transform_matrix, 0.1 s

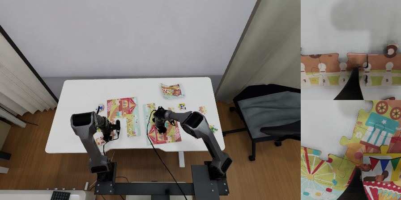R 277 -5 30, -1 0 -100, -90 -43 0, 62. L 238 335 16, 0 1 -100, -99 -13 0, 62. Camera -142 33 1144, 50 2 -87, -1 -100 -2
right matrix: 0.428 -0.904 -0.006 0.277 -0.904 -0.428 0.000 -0.005 -0.002 0.005 -1.000 0.030; gripper: 0.062
left matrix: 0.125 -0.992 -0.002 0.238 -0.992 -0.125 0.005 0.335 -0.005 0.002 -1.000 0.016; gripper: 0.062

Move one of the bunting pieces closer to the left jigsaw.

right matrix: 0.428 -0.904 -0.003 0.278 -0.904 -0.428 0.003 -0.004 -0.005 0.001 -1.000 0.036
left matrix: 0.126 -0.992 -0.002 0.238 -0.992 -0.126 0.005 0.335 -0.005 0.002 -1.000 0.016; gripper: 0.059
